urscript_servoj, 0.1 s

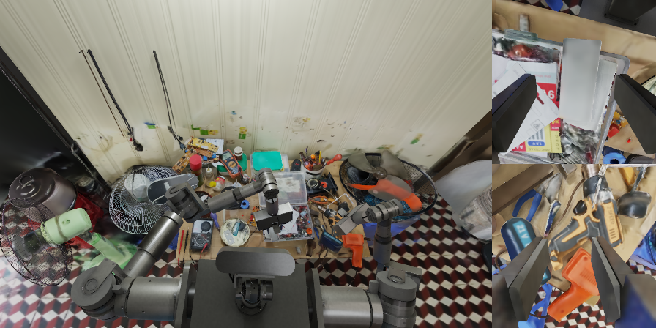R joints 129 -58 -89 -119 44 135 -20, 376 -418 206, 29 1 -96, 62 -76 18, 26. L joints 9 113 151 57 -73 -105 -92, 328 -115 198, -11 -16 -98, -29 95 -12, 50. Camera -84 26 1330, 55 0 -83, 4 -100 3
servoj([2.2469, -1.0176, -1.5599, -2.0697, 0.7647, 2.3572, -0.3435]) # right
rq_move(171) # right
servoj([0.1542, 1.9707, 2.6302, 0.9902, -1.2698, -1.8276, -1.6017]) # left
rq_move(95) # left

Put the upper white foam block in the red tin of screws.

rq_move(172) # right
servoj([0.1507, 1.9699, 2.6284, 0.9922, -1.2699, -1.8300, -1.5908]) # left
